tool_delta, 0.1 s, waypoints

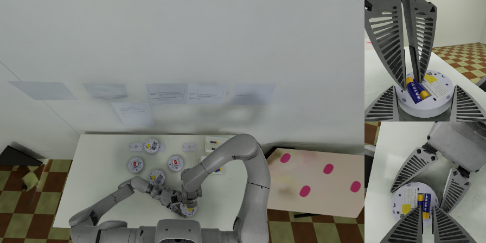R 17 1233 151, -2 100 -1, -21 0 98, 19. L 13 1271 128, 87 35 -34, -36 1 -93, 106. Camera 1296, -1 87 48, 100 1 0

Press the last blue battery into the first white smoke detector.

R500500498501499499501 L501500501500499499497
